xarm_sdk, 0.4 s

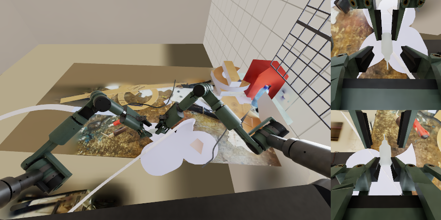R 556 -15 143, 0 57 -82, 100 -1 0, 22. L 555 31 145, 0 -57 -82, -100 0 0, 56. Base. Head -6 49. Camera 107 -7 821, 66 -7 -75, -10 -99 1
right.set_servo_cartesian([556.1, -14.8, 142.9, -179.7, -34.6, 89.5])
right.set_gripper_position(243)
left.set_servo_cartesian([554.7, 30.8, 145.3, -179.8, -35.1, -89.9])
left.set_gripper_position(632)
base.move(0.0, 0.0, 0.0)
head.move(-5.6, 48.7)

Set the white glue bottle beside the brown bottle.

right.set_servo_cartesian([556.8, -14.0, 143.7, -179.5, -34.6, 89.3])
right.set_gripper_position(0)
left.set_servo_cartesian([554.4, 28.7, 142.8, -179.8, -35.1, -89.9])
left.set_gripper_position(0)
